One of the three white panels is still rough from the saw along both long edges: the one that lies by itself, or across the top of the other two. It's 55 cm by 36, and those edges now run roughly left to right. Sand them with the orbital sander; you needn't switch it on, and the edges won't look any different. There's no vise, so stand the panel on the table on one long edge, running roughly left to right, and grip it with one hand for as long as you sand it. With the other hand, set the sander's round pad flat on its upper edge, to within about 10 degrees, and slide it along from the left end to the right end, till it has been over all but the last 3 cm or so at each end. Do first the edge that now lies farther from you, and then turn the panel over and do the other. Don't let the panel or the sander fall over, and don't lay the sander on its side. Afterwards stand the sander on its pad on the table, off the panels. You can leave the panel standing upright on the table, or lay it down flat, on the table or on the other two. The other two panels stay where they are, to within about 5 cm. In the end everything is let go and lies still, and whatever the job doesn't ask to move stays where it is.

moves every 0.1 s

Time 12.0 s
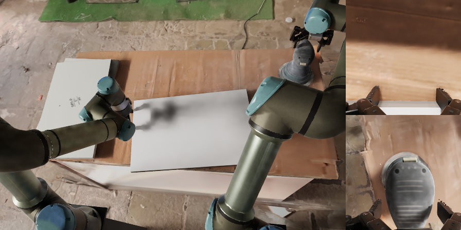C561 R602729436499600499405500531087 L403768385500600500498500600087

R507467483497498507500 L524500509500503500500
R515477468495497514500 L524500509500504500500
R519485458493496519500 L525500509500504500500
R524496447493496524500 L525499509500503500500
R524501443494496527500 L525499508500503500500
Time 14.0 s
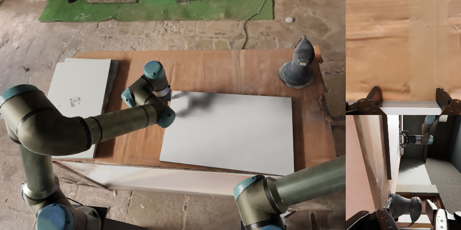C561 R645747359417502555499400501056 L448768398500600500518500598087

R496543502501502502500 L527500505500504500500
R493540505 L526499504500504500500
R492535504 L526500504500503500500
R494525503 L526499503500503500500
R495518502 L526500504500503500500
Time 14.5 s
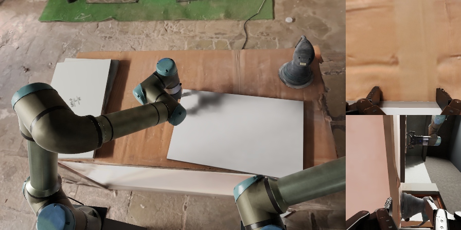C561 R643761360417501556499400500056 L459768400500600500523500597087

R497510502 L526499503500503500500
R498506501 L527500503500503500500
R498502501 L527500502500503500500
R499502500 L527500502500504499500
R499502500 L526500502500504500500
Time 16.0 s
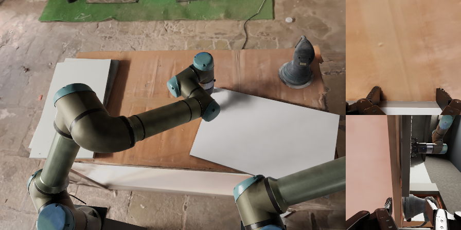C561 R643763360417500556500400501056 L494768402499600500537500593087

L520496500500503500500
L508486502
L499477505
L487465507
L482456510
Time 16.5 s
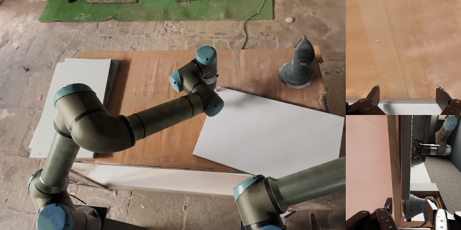C561 R643763360417500556500400501056 L495760404499600500539500592087

L483462508
L487472506
L494485504
L497491502
L500496501
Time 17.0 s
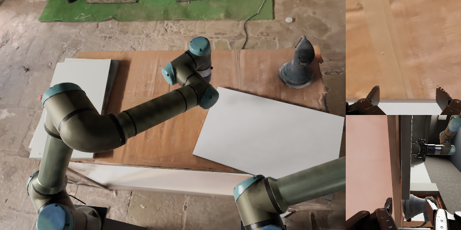C561 R643763360417500556500400501056 L491751406499600500539500592087

L500497501
L500497501
L500497501
L500497500
L500498500
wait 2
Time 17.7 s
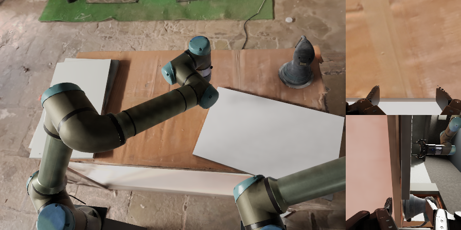C561 R643763360417500556500400501056 L491751406499600500539500592087

hold
R495500500 L498499498500500499500
R489500499 L496497495499499497500
R479499499 L493494489499498495500
R473498499 L491491486499497494500
R471498504 L487488479499496491500
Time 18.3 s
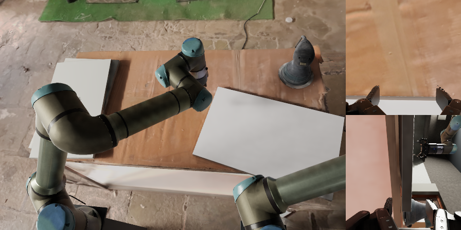C561 R635764360417500556500400501056 L488748401506600499536499593087

R472498509 L484486476499496489500
R476498513 L482484472498495488500
R477498514 L482483472498495488500
R484499511500500499460 L482483472498494488500
R489499508500500499460 L481483472499495488500
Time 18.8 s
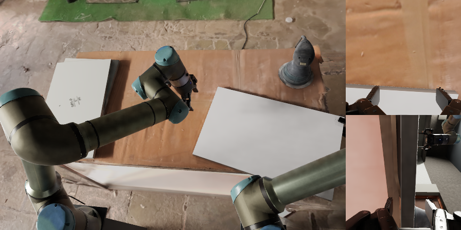C561 R624764365417500556500400501046 L480741389524597498528495596087

R496499504500500500460 L481483471499494488500
R498498502500500500462 L481483471498495488500
R500498500500500500477 L482483471498494488500
R500499500500500500480 L482482472498495488500
R501492499502500498480 L483483470498494487500
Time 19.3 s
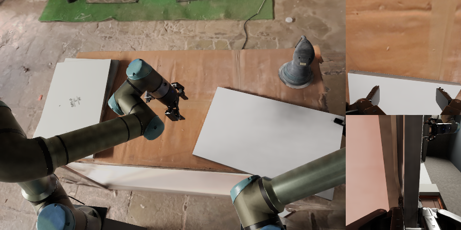C561 R623764366417500556500400500020 L471733376542591498519493598087

R500486498504500497480 L484483470498495487500
R499468495508500495490 L487484468498494487478
R498456493511500494490 L489483468498494487478
R495440491515500491490 L492484466498494486479
R493434490517500490490 L494484465498494486494
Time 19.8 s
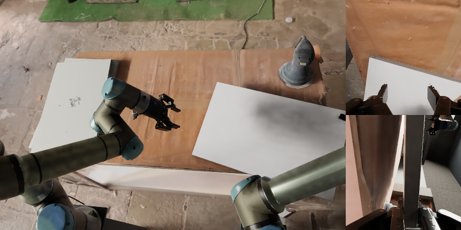C561 R622746364417499556490402485020 L465726361561579500508494599065

R489429488520499490490 L494485464498494486500
R488431487521497491490 L494485464498494486500
R485433487523496491490 L494485464498494486500
R483434487523495491490 L495485464498494486500
R480435488525494491490 L495485466498494486500
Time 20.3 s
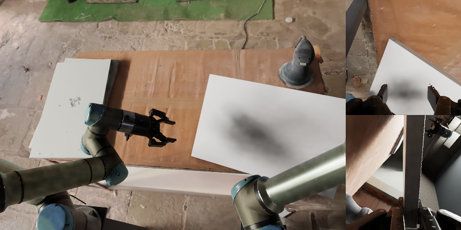C561 R615716358414493550479415451020 L463718345577564504498496600065

R478436487525492491490 L494486468498494487500
R476441487527491492490 L495488473498495489500
R475444487528489492490 L496490476499496491500
R477452487529487494490 L497493484499497494500
R479457487530485495490 L498495489499498495500
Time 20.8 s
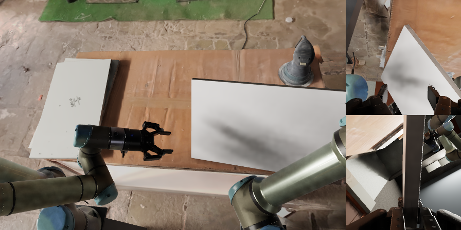C561 R605691352406486530481447417020 L460713334585551508491499600065

R484468487531484497490 L499498496
R487476488533483499490
R492486490530483500490
R495491492527484501490
R498496494519489501490
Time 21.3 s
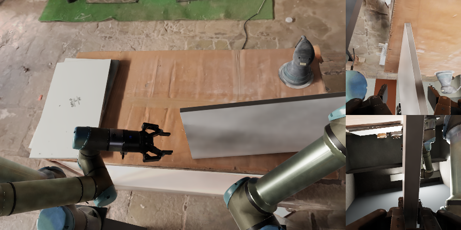C561 R600682348402481497504492400020 L460713333586550508490500600065

R499498496513492502490
R500499498506496501490
hold
hold
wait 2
L505502501501500497500
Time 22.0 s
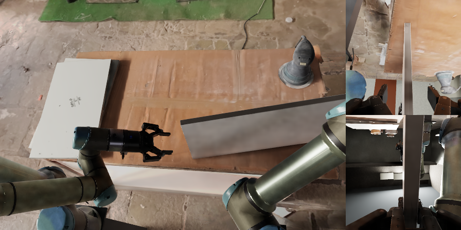C561 R600682347402481490510500400020 L460713333586550508490500600065

L510504502501500494500
L521508503501500488500
L529510504501500483500
L536513505502501479500
L537514505502501478500
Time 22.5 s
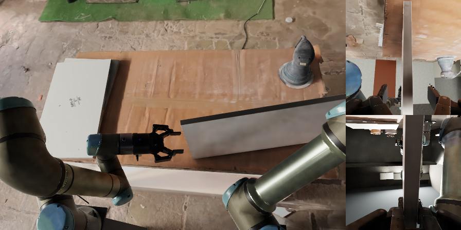C561 R600682347402481490510500400020 L472717335596527510490500599065

L536514505502501478500
L535514504502500479500
L526511505502500484460
L519508503501500489460
L508503502501500495460
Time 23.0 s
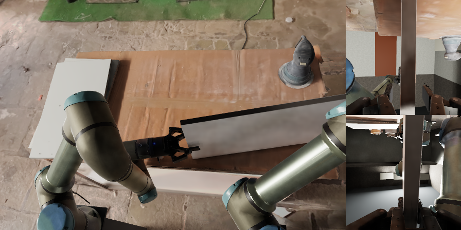C561 R600682347402481490510500400020 L484722337600501510490500600042

L504501500500500498460
L500500500500500500464
L500500500500500500475
R500498500 L500498500500500500480
R500496500 L500496500500500500480
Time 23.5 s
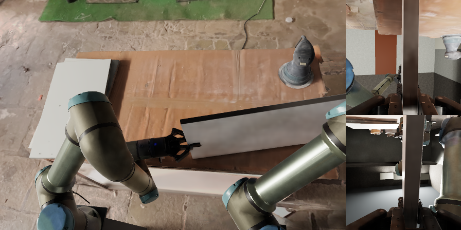C561 R600682347402480490510500400020 L485722337600500510490500600019

R494493504 L494493503500500500480
R488491508 L488490506
R474492517500499500490 L474490512500499500490
R465494523 L465492515500498500490
R454497530500498500490 L455495520
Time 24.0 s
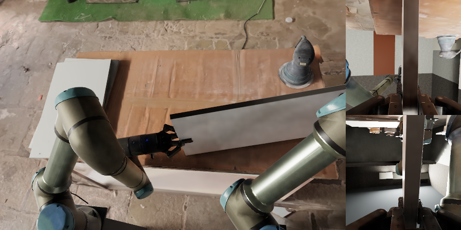C561 R590679354403480489511500401020 L475719341599501511489501599019

R451499532500498499490 L452496522501498499490
R449501534500497499490 L450498523501498499490
R450501533 L451499521501497499490
R459503526500498500490 L460502517
R467505520 L468505513
